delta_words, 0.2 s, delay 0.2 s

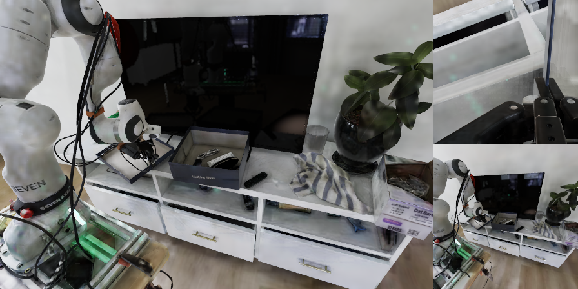R -352 686 849, 4 100 8, -77 -2 64, 3. Camera 714, -4 57 82, 100 6 0

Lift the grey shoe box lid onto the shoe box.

R left 3 up 47 near 19 tipaway 0 close 3
